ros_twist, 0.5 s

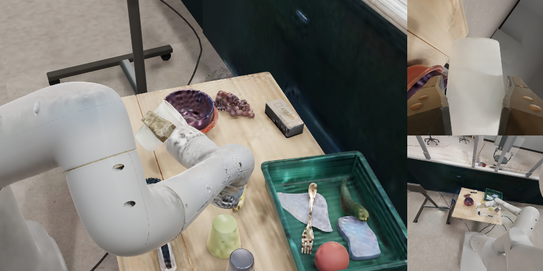R 436 51 166, -24 94 -24, -58 6 81, 82. Camera 231 -831 971, 25 69 -68, 94 -34 0

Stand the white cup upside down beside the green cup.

twist: {linear: {x: 0.054, y: -0.059, z: 0.004}, angular: {x: -0.11, y: 1.08, z: -0.77}}
gripper: {position: 0.079}
